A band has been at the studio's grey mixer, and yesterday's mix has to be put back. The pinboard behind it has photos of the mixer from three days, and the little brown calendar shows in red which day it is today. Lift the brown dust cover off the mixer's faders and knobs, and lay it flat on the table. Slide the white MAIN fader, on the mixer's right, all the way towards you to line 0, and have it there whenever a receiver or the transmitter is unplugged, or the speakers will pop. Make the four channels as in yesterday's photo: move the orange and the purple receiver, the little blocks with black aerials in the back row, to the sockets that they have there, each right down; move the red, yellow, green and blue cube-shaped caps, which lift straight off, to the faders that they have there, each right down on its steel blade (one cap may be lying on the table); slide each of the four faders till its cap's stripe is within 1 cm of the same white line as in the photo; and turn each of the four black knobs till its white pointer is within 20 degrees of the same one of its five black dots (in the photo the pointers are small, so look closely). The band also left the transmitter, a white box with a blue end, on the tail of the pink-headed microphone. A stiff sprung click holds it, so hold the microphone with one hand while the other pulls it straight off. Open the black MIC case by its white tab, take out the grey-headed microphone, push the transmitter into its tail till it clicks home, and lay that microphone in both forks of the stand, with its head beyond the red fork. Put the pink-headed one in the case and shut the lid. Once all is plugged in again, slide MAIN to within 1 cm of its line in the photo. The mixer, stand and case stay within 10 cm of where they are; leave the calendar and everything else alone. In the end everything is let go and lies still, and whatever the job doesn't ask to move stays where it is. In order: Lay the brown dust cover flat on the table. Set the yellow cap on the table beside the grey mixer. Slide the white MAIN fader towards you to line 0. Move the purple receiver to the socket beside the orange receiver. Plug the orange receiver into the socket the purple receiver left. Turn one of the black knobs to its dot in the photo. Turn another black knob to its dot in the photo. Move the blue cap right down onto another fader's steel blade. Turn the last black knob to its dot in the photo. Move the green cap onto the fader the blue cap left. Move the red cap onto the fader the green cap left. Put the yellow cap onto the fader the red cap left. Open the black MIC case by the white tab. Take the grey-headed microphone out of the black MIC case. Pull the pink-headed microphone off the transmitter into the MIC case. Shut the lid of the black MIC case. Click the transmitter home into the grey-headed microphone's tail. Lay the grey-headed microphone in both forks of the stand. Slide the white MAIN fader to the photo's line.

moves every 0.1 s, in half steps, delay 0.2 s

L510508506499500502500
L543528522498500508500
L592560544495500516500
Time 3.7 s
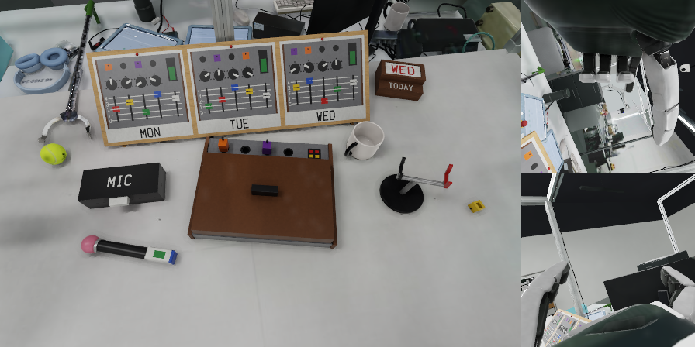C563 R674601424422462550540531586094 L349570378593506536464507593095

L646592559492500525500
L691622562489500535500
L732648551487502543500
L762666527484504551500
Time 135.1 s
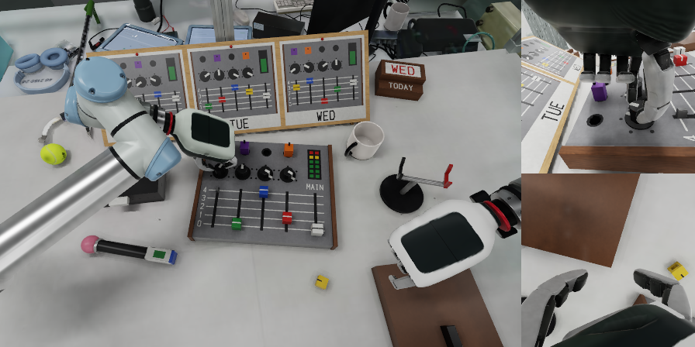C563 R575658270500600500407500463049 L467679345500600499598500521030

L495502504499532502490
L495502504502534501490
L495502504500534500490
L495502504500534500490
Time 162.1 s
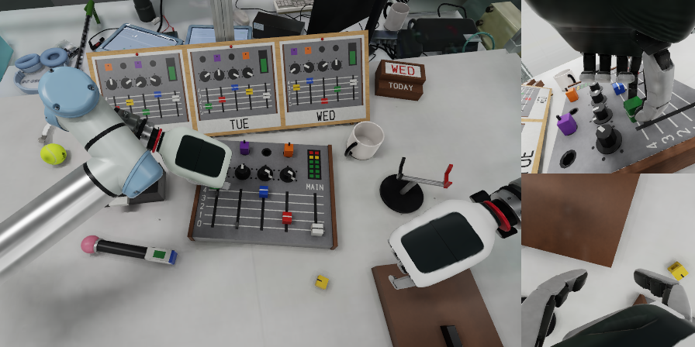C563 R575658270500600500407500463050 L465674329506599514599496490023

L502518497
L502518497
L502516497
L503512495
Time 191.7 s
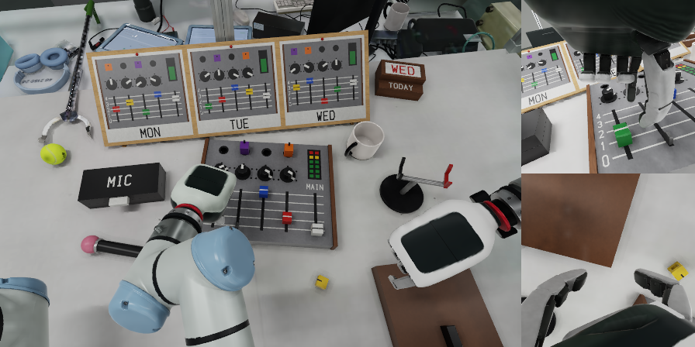C563 R575658270500600500407500463051 L476671310499600502507498600046

L668492482
L636486482
L589488487
L542492492
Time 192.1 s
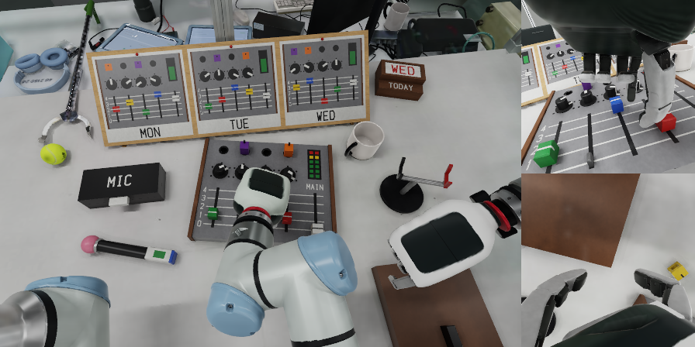C563 R575658270500600500407500463051 L506671308500600501506499600046

L514498496
hold
hold
hold
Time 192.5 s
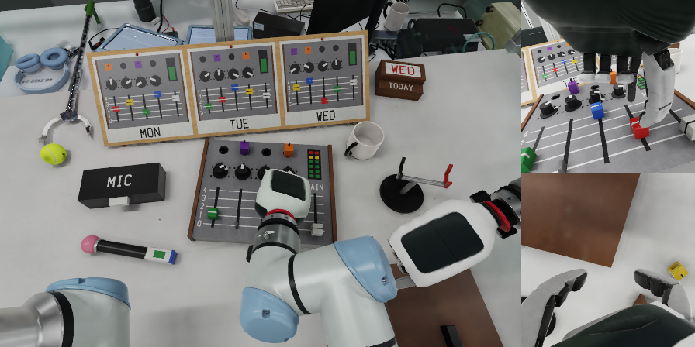C563 R575658270500600500407500463051 L514670307500600501506499600046

L503512499
L502524501
L500532500
L498534499
L498534499
L498526499
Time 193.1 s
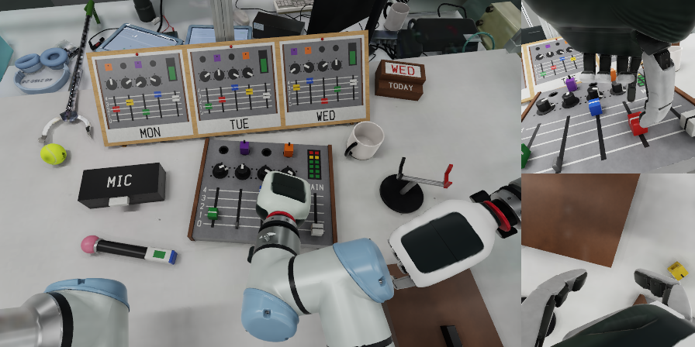C563 R575658270500600500407500463051 L515674307500600501506499600046

L496522500
L497522498
L498522499
L498516499
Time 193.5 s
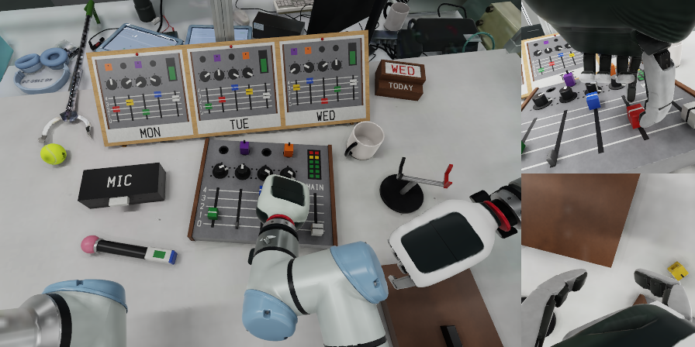C563 R575658270500600500407500463051 L515678307500600501506499600046

L498508499
L498504499
L498504499499500502491
L498504499497500501491
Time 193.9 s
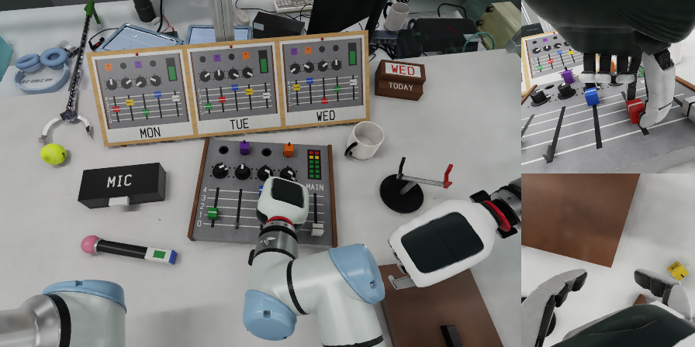C563 R575658270500600500407500463051 L515680307500600501506499600046

L498502499497500501483
L499498502500500500483
L499496502500500500483
L501498503500500500484
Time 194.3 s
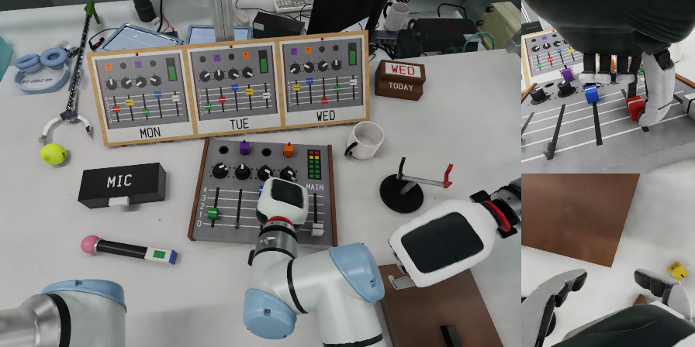C563 R575658270500600500407500463051 L514681307500600499506501600032

L501500498500500500486
L499500502500500500491
L500500500500500500491
L501490498500500500491
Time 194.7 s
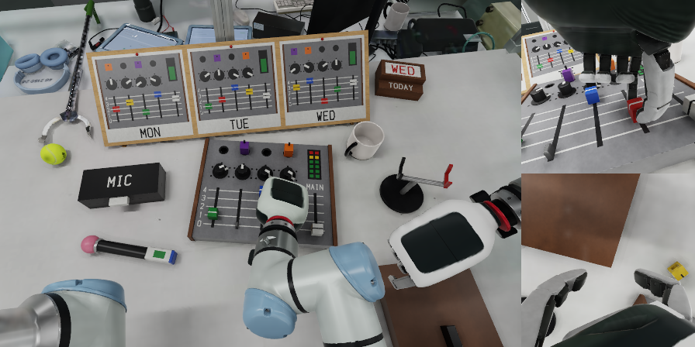C563 R575658270500600500407500463051 L514681307500600500506500600025

L500480500
L500468500
L501466498
L501476498
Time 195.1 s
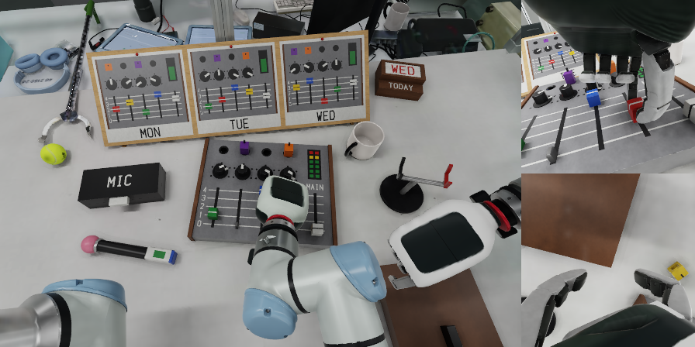C563 R575658270500600500407500463051 L514679307500600500506500600025

L500476500
L500474500
L502464501
L502476501
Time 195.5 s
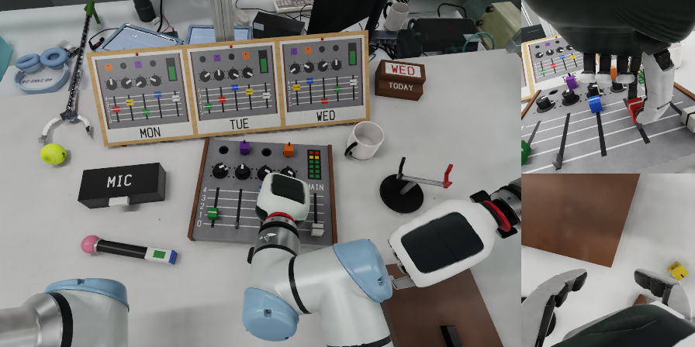C563 R575658270500600500407500463051 L514674307500600500506500600025

L501488503
hold
hold
hold
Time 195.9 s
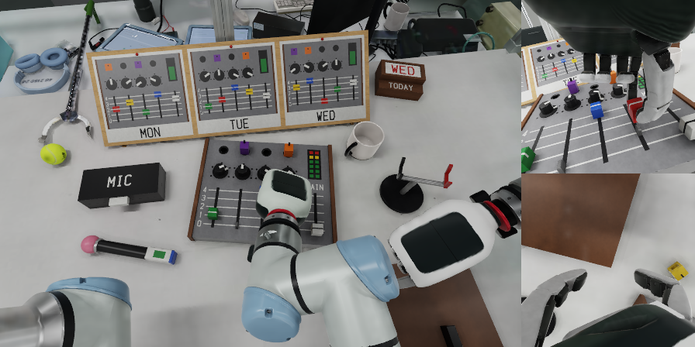C563 R575658270500600500407500463051 L514670307500600500506500600025

hold
L487500499
L450504494
L399508487501500498490
L358510482
L344502481504500498490
L359496480
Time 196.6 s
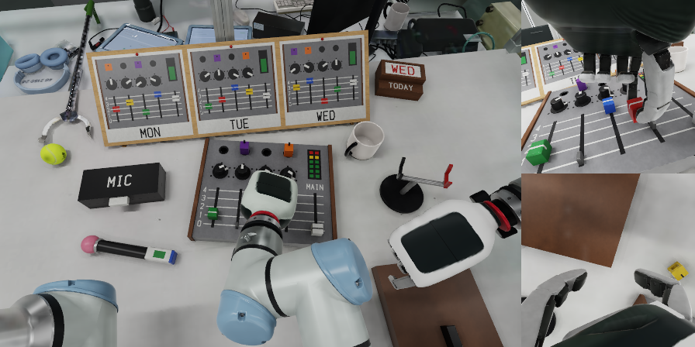C563 R575658270500600500407500463051 L504671306501600500506500600025

L400494486
L450498494
L484500500
hold
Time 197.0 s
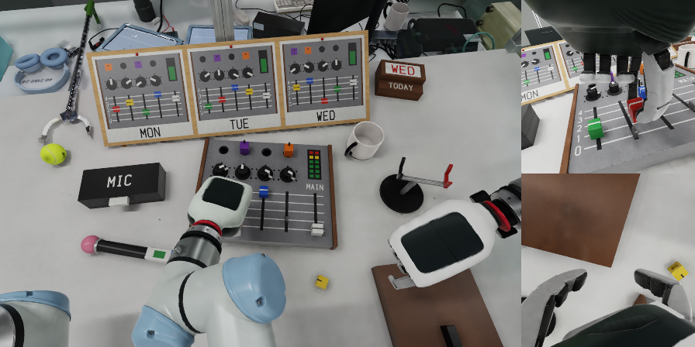C563 R575658270500600500407500463051 L482670303502600502506498600025

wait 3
L498510499
L500518500
L500524500
L501518498
L501516498
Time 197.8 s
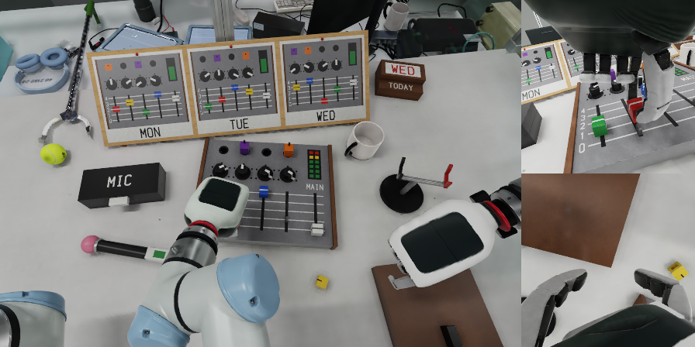C563 R575658270500600500407500463051 L481672303502600502506498600025

L501516498
L501518498
L501516498
L501514498
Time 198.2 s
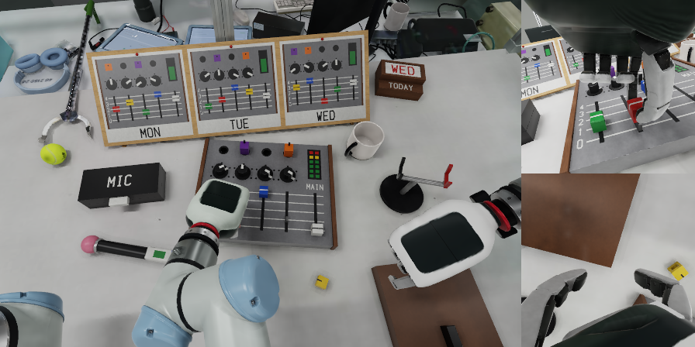C563 R575658270500600500407500463051 L481674303501600502506498600025

L501514498
L501510498
L501508498
L501508498
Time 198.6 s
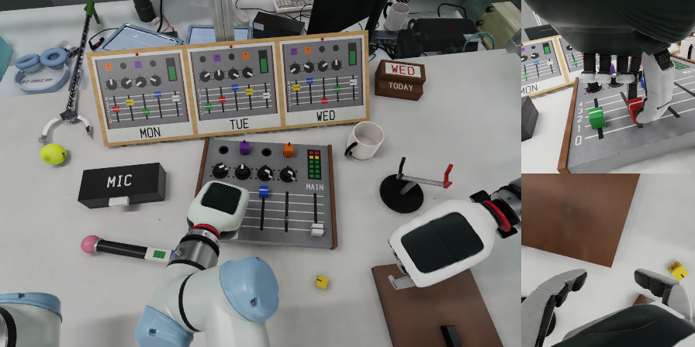C563 R575658270500600500407500463051 L481677303501600502506498600025

L501510498
L501510498
L501508498
L501506498
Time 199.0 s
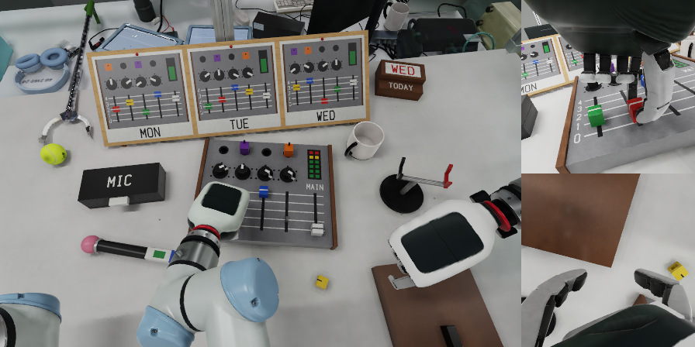C563 R575658270500600500407500463051 L481678303501600502506498600025

L501506498
L501508498
L501508498
L501508498
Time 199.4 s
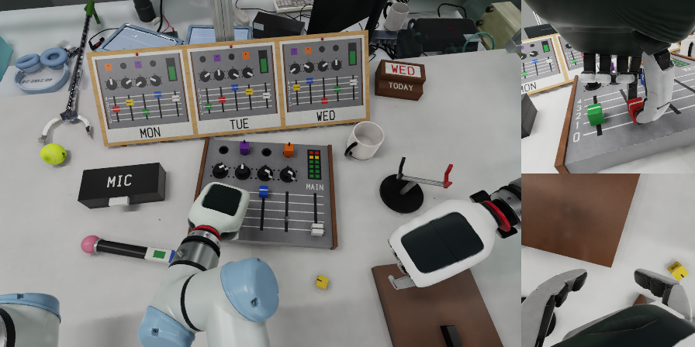C563 R575658270500600500407500463051 L481679303502600502506498600025

L501506498
L501508498
L501508498
L499508497
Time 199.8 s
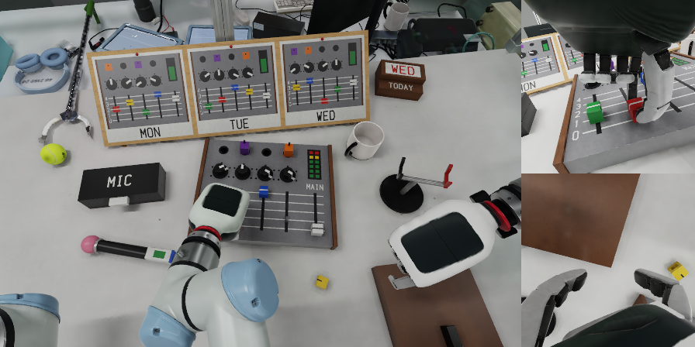C563 R575658270500600500407500463051 L481680303501600502506498600025

L499506497
L499504497
hold
hold
